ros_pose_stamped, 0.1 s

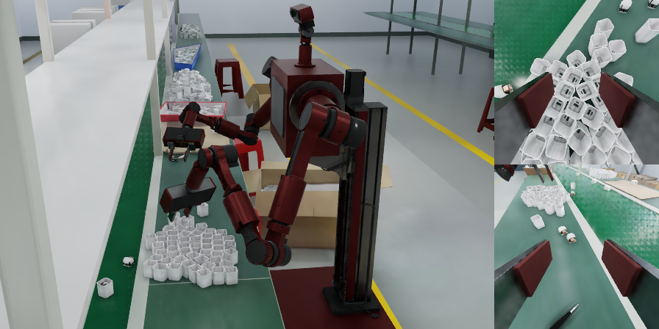R 472 -291 135, 27 83 -49, 95 -31 0, 56. L 474 206 115, 28 -49 -83, -87 -50 0, 50. Base. Camera 462 1817 868, -12 -93 -34, -99 13 0
right_pose: {position: {x: 0.4719, y: -0.2913, z: 0.1349}, orientation: {x: -0.700, y: -0.507, z: -0.408, w: 0.295}}
right_gripper: {position: 0.0564}
left_pose: {position: {x: 0.4738, y: 0.2064, z: 0.1146}, orientation: {x: 0.828, y: -0.477, z: 0.256, w: 0.147}}
left_gripper: {position: 0.0500}
base: {forward: 0.0000, left: 0.0000, turn_left: 0.000}

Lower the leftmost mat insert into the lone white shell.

right_pose: {position: {x: 0.4719, y: -0.2913, z: 0.1348}, orientation: {x: -0.699, y: -0.507, z: -0.408, w: 0.296}}
right_gripper: {position: 0.0556}
left_pose: {position: {x: 0.4730, y: 0.2019, z: 0.1137}, orientation: {x: 0.826, y: -0.481, z: 0.254, w: 0.147}}
left_gripper: {position: 0.0499}
